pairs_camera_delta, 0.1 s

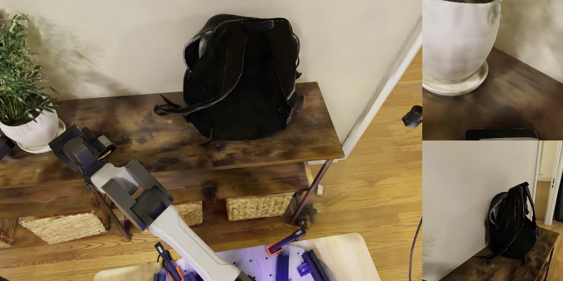R -419 28 1098, -54 -45 71, 75 -63 18, 70. Camera 999, 1 -54 -84

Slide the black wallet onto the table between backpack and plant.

position x=+10 y=+26 z=+27 rotation rx=-3.3 ry=+2.8 rz=-1.9 grip=+1
